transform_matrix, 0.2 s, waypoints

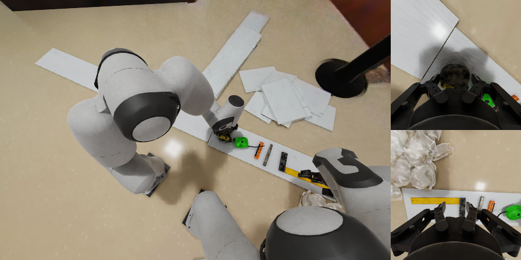R 395 -516 165, 1 0 -100, -18 98 0, 55. L 426 -62 42, -8 -10 -99, 70 -71 1, 85. Camera 113 -41 830, 28 18 -94, 54 -84 0
right matrix: -0.983 -0.183 0.005 0.395 -0.183 0.983 0.000 -0.516 -0.005 -0.001 -1.000 0.165; gripper: 0.055
left matrix: 0.706 0.703 -0.083 0.426 0.696 -0.711 -0.102 -0.062 -0.131 0.015 -0.991 0.042; gripper: 0.085

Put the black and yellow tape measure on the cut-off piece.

left matrix: 0.709 0.703 -0.059 0.406 0.700 -0.711 -0.063 -0.049 -0.087 0.003 -0.996 0.113
